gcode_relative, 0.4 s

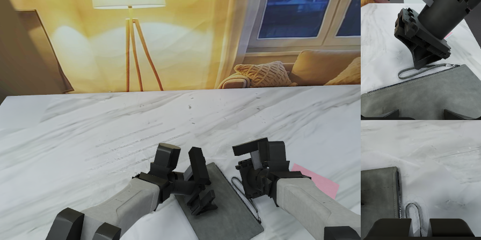R 492 -197 13, 61 19 -77, 31 -95 0, 0. L 470 -87 22, 14 -89 -44, -99 -14 -2, 74. Camera 102 -7 696, 71 0 -70, -2 -100 -2

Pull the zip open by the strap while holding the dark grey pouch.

T1 G91 G1 X0.4 Y1.2 Z20.3 A1.4 B-3.6 C-0.1 S0.0
